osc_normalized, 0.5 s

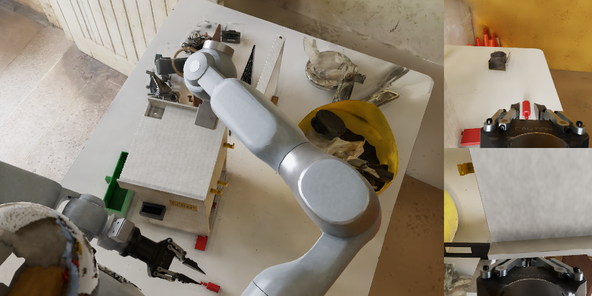R 606 50 163, 39 6 -92, -15 99 0, 4. L 224 -72 50, 11 -87 -48, -99 -12 0, 25. Camera 43 -229 1156, 40 22 -89, 47 -88 0

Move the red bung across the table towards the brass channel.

[0.002, -0.002, 0.007, -0.002, -0.002, 0.004, 1.00, -0.083, 0.341, 0.138, -0.078, -0.062, 0.003, 0.29]
